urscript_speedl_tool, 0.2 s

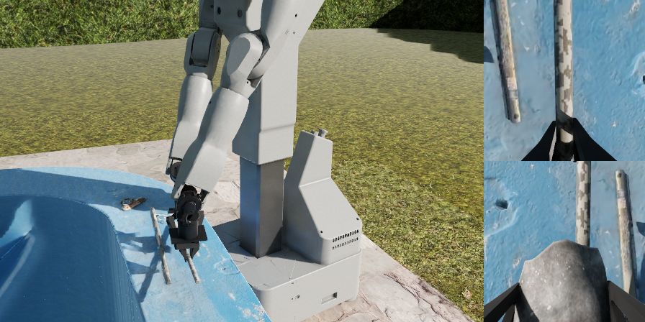R -173 818 1546, 15 82 -56, -97 0 -25, 71. L -157 816 1411, -4 98 21, 97 -1 23, 13. Base. Camera 884, 0 34 94, 100 0 0

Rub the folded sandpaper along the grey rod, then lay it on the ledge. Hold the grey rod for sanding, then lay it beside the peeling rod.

speedl(in_tool([0.007, 0.030, -0.028, -0.05, 0.11, -0.04]), a=5) # right
rq_move(73) # right
speedl(in_tool([-0.018, 0.005, -0.003, -0.01, -0.05, -0.03]), a=5) # left
rq_move(255) # left
set_base([0.000, 0.000, 0.00])
